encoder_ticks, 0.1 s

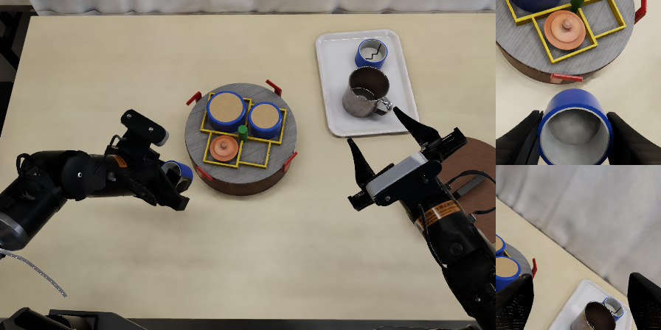R joints 16 50 -25 -37 -13 9, 287 -181 294, 90 41 -18, 44 -77 45, 70. L joints -22 75 -47 -27 43 28, 256 125 177, 32 -43 -84, -58 -80 19, 46. Camera 8 -16 849, 37 3 -93, 3 -100 -1
2225,2612,1758,1627,1898,2145,70,1798,2905,1511,1740,2534,2370,46

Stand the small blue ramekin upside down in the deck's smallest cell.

2279,2657,1787,1486,1699,2201,69,1770,2816,1504,1586,2566,2468,35
